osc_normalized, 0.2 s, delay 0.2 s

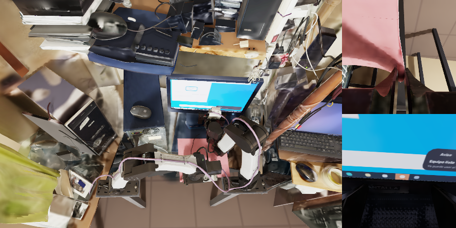R 375 -180 81, 99 -10 -7, -10 -99 6, 86. L 29 -21 29, -1 2 -100, -100 -7 1, 9. Camera -169 40 1002, 51 0 -86, -2 -100 -1

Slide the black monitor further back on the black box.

[0.064, 0.038, 0.100, 0.111, -0.118, -0.035, -0.99, 0.000, 0.000, 0.000, 0.000, 0.000, 0.000, 1.00]
